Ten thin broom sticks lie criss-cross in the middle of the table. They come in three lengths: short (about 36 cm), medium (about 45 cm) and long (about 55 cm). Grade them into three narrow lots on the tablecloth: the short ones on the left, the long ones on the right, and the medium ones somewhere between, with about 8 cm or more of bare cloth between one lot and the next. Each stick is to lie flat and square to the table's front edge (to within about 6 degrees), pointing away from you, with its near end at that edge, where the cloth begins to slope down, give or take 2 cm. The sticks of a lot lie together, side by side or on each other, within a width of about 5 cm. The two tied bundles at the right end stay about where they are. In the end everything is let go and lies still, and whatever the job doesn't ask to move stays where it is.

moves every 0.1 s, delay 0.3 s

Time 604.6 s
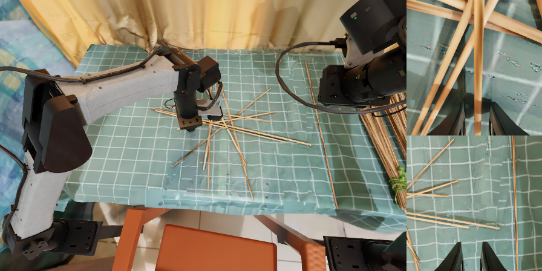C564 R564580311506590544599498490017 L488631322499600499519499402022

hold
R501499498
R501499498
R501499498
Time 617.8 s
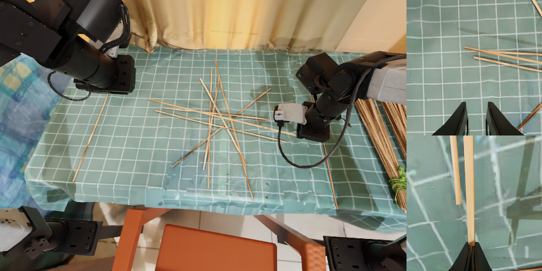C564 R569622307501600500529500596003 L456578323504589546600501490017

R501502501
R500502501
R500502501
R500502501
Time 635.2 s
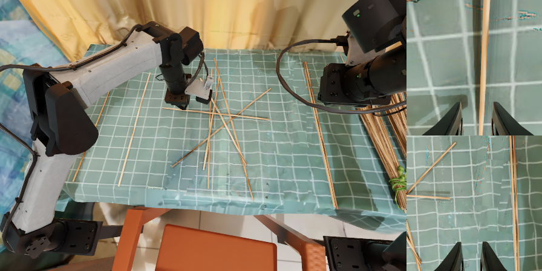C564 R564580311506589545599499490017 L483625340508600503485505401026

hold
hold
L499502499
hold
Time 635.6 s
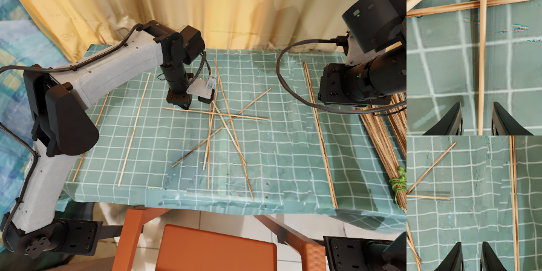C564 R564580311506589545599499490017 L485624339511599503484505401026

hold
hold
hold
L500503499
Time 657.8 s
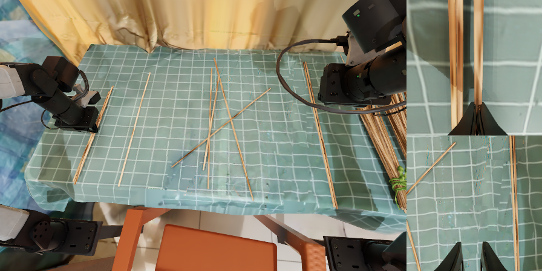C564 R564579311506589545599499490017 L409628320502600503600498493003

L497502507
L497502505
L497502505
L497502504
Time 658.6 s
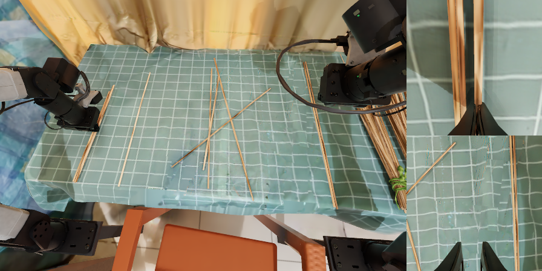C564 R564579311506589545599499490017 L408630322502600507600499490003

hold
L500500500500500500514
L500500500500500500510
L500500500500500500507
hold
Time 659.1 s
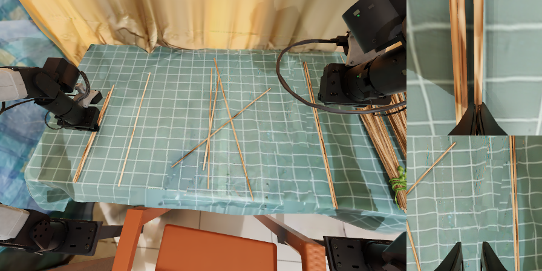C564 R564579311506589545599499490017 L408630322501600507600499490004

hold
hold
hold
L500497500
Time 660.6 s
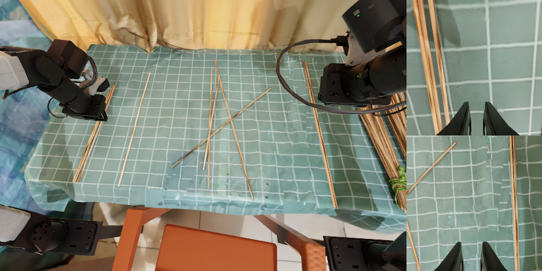C564 R564579311506589545599499490017 L421620327503599512599498485013

L578494527508495492500
L578493528509495492500
L577494527509496492500
L577495526508496492500
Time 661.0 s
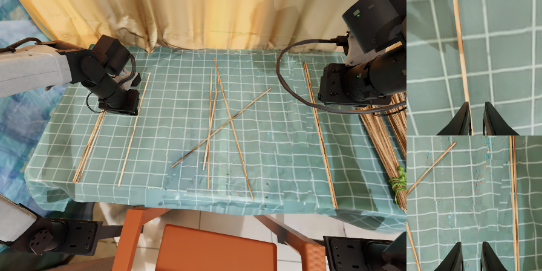C564 R564579311506589545599499490017 L445621332509598516598494483013

L576495525508496492500
L576495525508496492500
L575495523508496493500
L573495522507496494500
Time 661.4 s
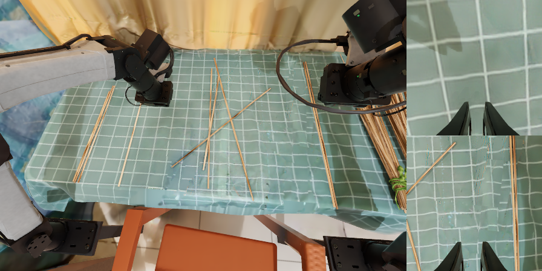C564 R564579311506589545599499490017 L470621341515596523598489482013

L562502517505496495500
L550510512503496497500
L530513505501496499500
L519513502500497500500
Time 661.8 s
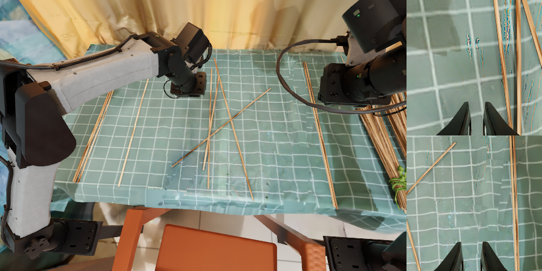C564 R564579311506589545599499490017 L496620350524592533596482481013

L508507498
L505500499
L504497498
L504496498
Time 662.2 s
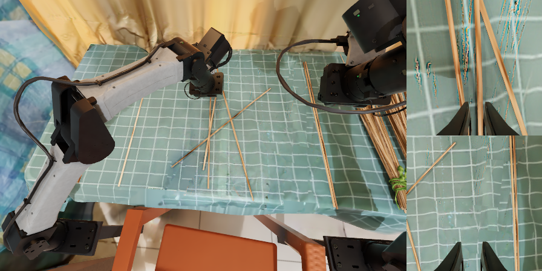C564 R564579311506589545599499490017 L507624352525590535596480482013

L504498498
L503501498
L501502499
hold
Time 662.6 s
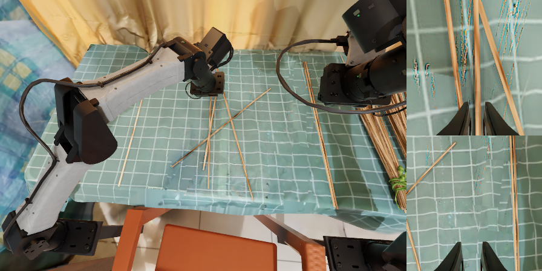C564 R564579311506589545599499490017 L508623353525590535597480483013

hold
hold
hold
L500503498
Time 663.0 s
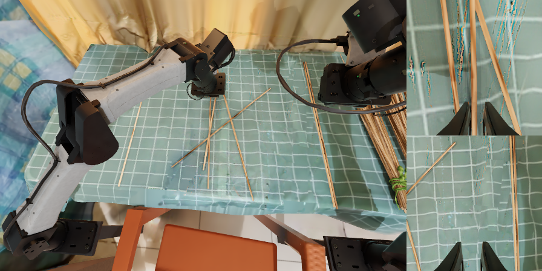C564 R564579311506589545599499490017 L508624352525590535597480483013

L500506496
L501511495
L502511495
L506502498503500497500
L506500500503500496500
L505502500502500497500
L504505499
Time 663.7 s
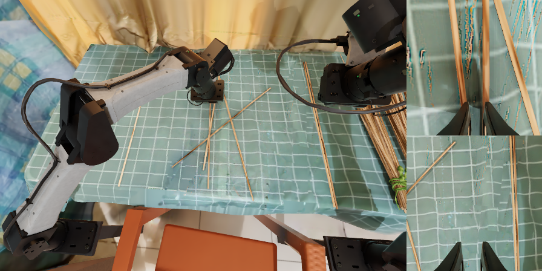C564 R564579311506589545599499490017 L507630350522592533597483484013

L503505498
L502506497
L501506496
L500506495
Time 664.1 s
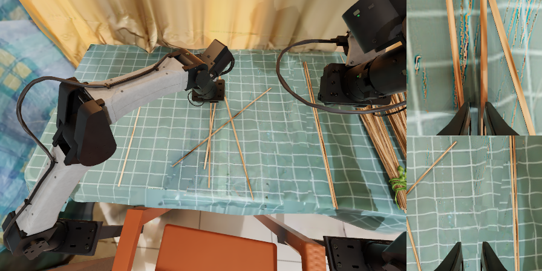C564 R564579311506589545599499490017 L508630351524590537597481484013

L500506495
L500506495
L500506495
L499506495
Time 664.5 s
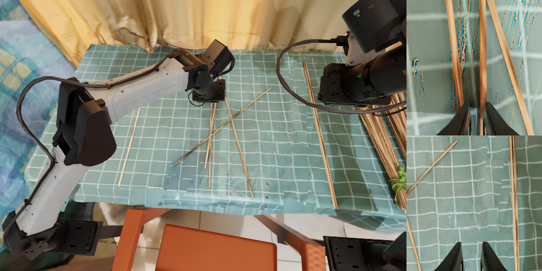C564 R564579311506589545599499490017 L508630352524590537597480484013

L499506495
L500506495
L499506495
L499505495
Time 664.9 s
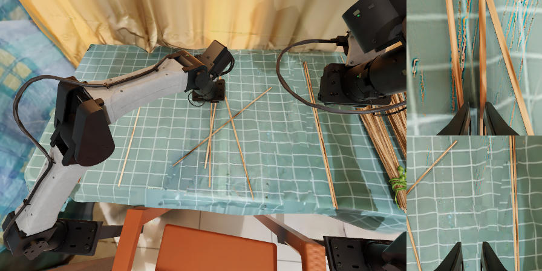C564 R564579311506589545599499490017 L508630352525589538597480484013

L499506496
L499505496
L499505496
L499505496
L499505496
L499505496
L499505496
L499505496
L499499496
L499494496
L500489497
L500485498
L501486502
L503486505
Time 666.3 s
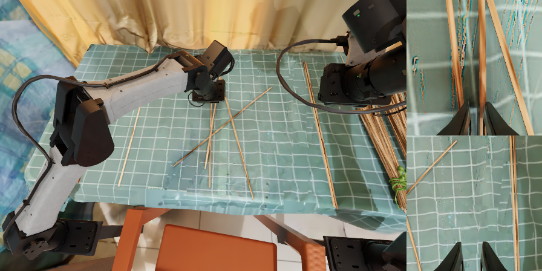C564 R564579311506589545599499490017 L508630351524590537597480484013

L505486507503500498500
L506486507503500497500
L506489508504500497500
L506493508504500497500
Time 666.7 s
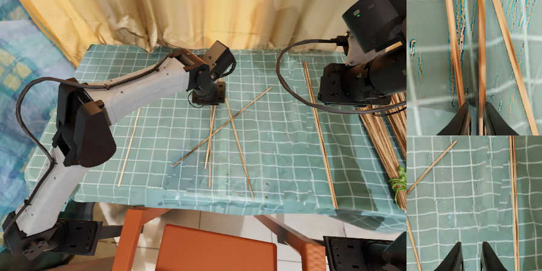C564 R564579311506589545599499490017 L508630348522592533597482484013

L506496508504500497500
L505499509504500497500
L505500509504500497500
L505500509504500497500
L505502508503500497500
L504503508503500498500
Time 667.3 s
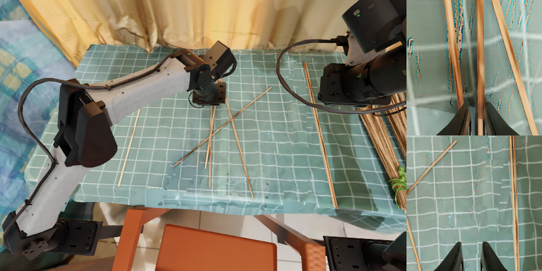C564 R564579311506589545599499490017 L508630348522592533597482484013

L503504508503500498500
L503505508503500498500
L503505508503500498500
L503505507503500498500
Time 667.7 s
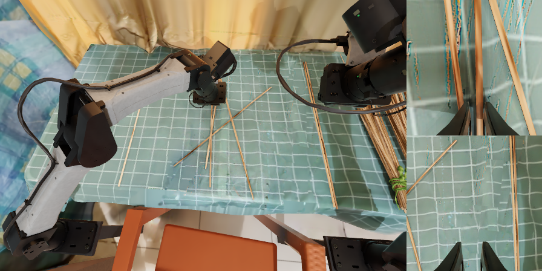C564 R564579311506589545599499490017 L509630348523591533597482483013

L502505507
L502505507
L502505507
L502505507
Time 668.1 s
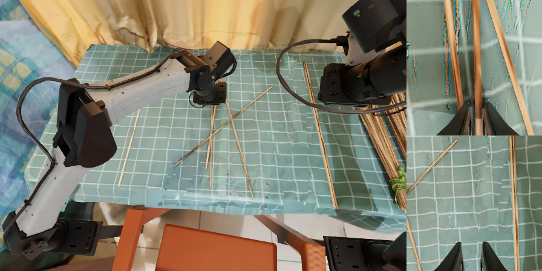C564 R564579311506589545599499490017 L509630348524591534597481483013

L502505507
L502505507
L502505507
L502505506
L502505507
L502505507
L502505506
L502498506502500499505
L501491507502500499505
L500478505
L499465503501499500500
L496463486497500503500
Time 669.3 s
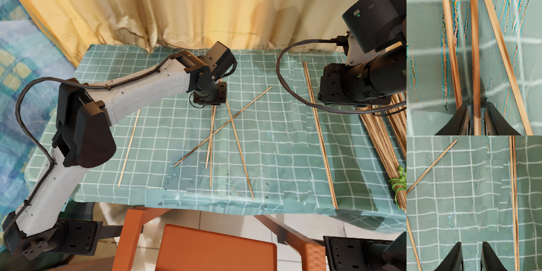C564 R564579311506589545599499490017 L510630348524591534597480483016

L495462472495501504500
L489471449490502508500
L486471435487502510500
L484465431487501509500
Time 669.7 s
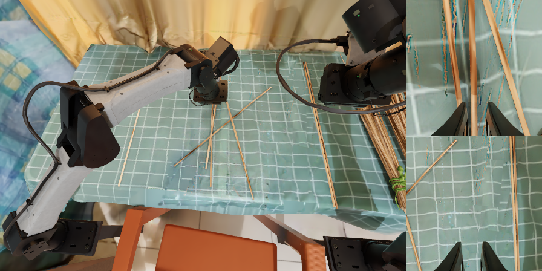C564 R564579311506589545599499490017 L509627345521593530597483483018

L486459433488500507500
L486467444490498505500
L488478454492497504500
L490485471495496502500
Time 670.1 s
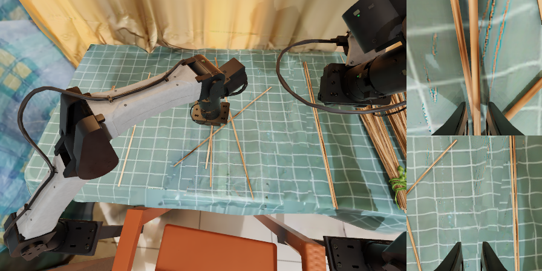C564 R564579311506589545599499490017 L505629322506599510598496481018

L495486484498497499500
L501478498501497496500
L503476504503498495500
L504476507504498495500
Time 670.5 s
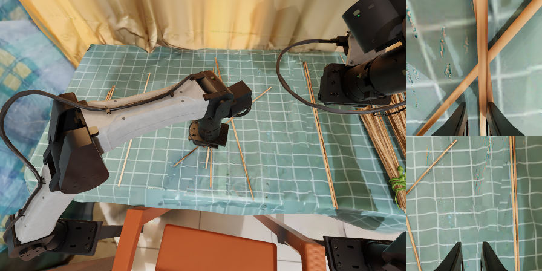C564 R564579311506589545599499490017 L501631305495600497598504481018

L504476507504499495500
L504476508504499495500
L504476508504499495500
L505477508504499495500
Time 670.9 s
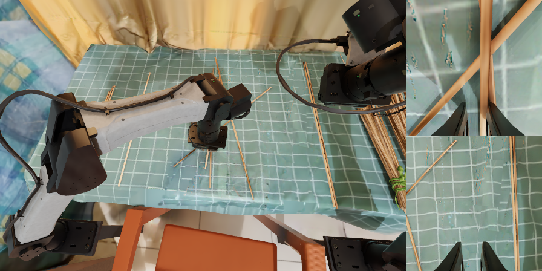C564 R564579311506589545599499490017 L500631303495600495598504482018

L505479508504499495500
L504484507504500496500
L502493505502500498500
L500500503
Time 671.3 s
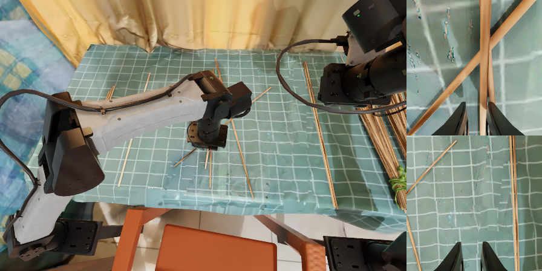C564 R564579311506589545599499490017 L501628303496600496598503482018

L500504502
L500505501
L500505501
L500505501
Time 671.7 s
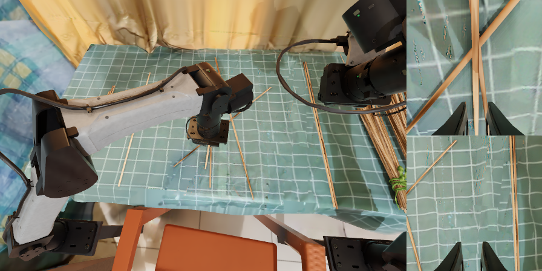C564 R564579311506589545599499490017 L502624304500600498598500483018

L500505501
L500505501
L500505501
L500505500
L500505500
L499508500
L499510500
L499514500
L497519498
L496519498
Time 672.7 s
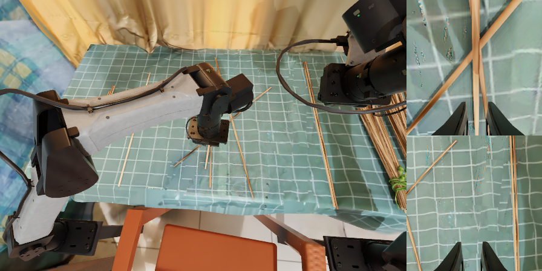C564 R564579311506589545599499490017 L502624304500600499598500483018

L497517499
L499513500
L499511499
L497510499
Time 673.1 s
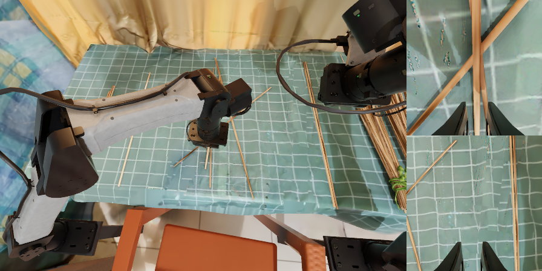C564 R564579311506589545599499490017 L502628304500600499598500483018

L496509498
L496508498
L496508498
L496508497
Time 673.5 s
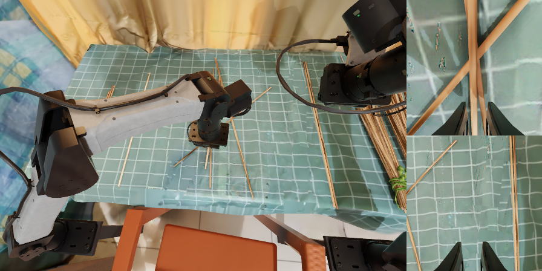C564 R564579311506589545599499490017 L503629305501600500598499482018

L496507498
L498504499
hold
hold
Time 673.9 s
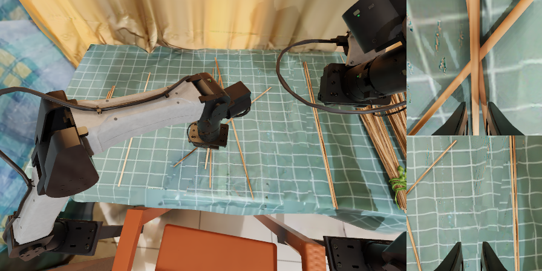C564 R564579311506589545599499490017 L502630304500600499598500483018

hold
hold
L500499500500500500482
L500499500500500500482
L500499500500500500495
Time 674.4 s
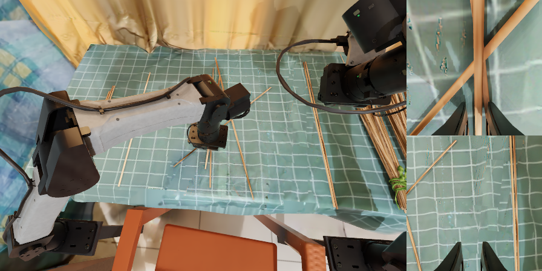C564 R564579311506589545599499490017 L502631304499600499598501483018

hold
hold
hold
hold
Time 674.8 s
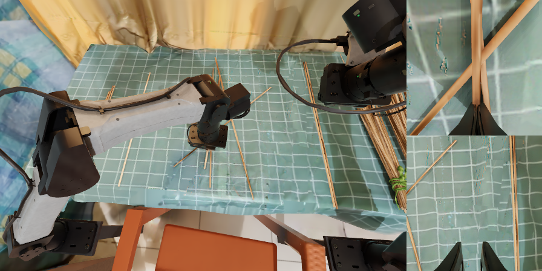C564 R564579311506589545599499490017 L502631304499600499598501482003

hold
L500495500
L500491500
L500480500
L500472500
L499473499
L496478498
L494488496
L494493497
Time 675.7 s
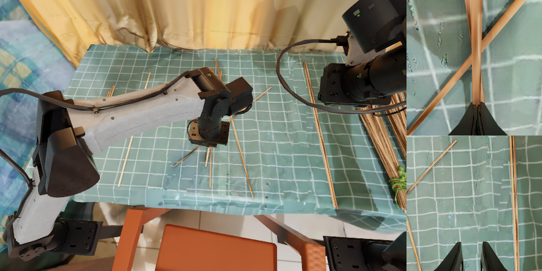C564 R564579311506589545599499490017 L503625305501600500598499482003

L496496498
L497497498
L498497499
L499497499
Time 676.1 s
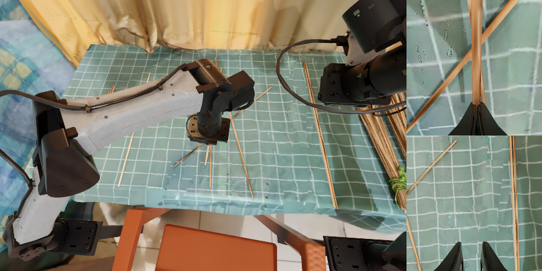C564 R564579311506589545599499490017 L502622304500600499598500482003

L499497500
L500497500
L500498500
hold
